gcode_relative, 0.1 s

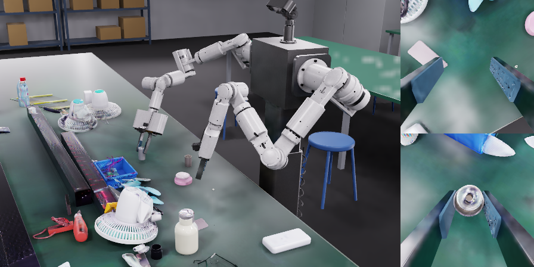R 550 -313 62, 40 31 -86, 62 -79 0, 32. L 449 199 157, 23 -14 -96, -50 -86 0, 63. Camera 991 1675 880, -32 -88 -34, -94 34 0

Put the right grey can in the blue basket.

T1 G91 G1 X0.3 Y0.1 Z6.7 A0.0 B0.0 C0.0 S23.9
